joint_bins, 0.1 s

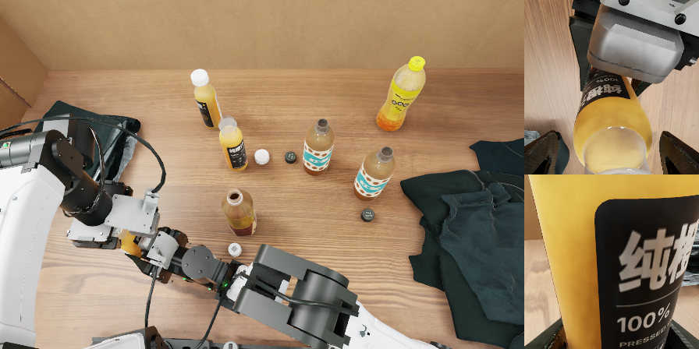R joints 70 144 71 73 -3 0, 213 317 86, 32 95 0, 95 -32 0, 53. L joints 13 82 73 -84 -2 106, 216 310 186, -5 2 -100, -100 3 5, 63. Camera 49 8 752, 44 7 -89, 4 -100 -6

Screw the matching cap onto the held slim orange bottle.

129 128 128 130 129 128 238 130 128 138 121 130 127 177
